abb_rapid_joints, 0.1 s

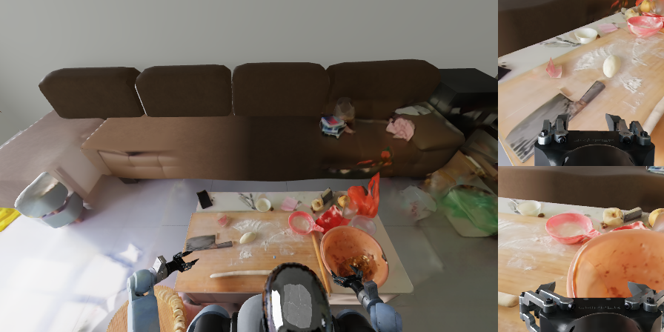R joints -112 77 73 135 18 -33 -38, 300 -346 178, 79 18 -59, 23 -97 1, 103. L joints 92 -52 -74 -103 -13 20 73, 352 413 165, 59 -52 -61, -67 -74 -2, 55. Camera -63 75 1297, 69 4 -72, 2 -100 -3
T_ROB_R: MoveAbsJ [-111.7,77.1,72.5,135.2,18.1,-33.2,-37.6], vmax, fine, tool0;
T_ROB_R: g_MoveTo 103.4;
T_ROB_L: MoveAbsJ [92.0,-51.8,-74.3,-103.4,-13.4,20.1,73.1], vmax, fine, tool0;
T_ROB_L: g_MoveTo 55.4;

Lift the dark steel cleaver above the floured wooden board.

T_ROB_L: MoveAbsJ [82.6,-38.9,-59.5,-92.9,-16.0,13.9,75.0], vmax, fine, tool0;
T_ROB_L: g_MoveTo 52.0;
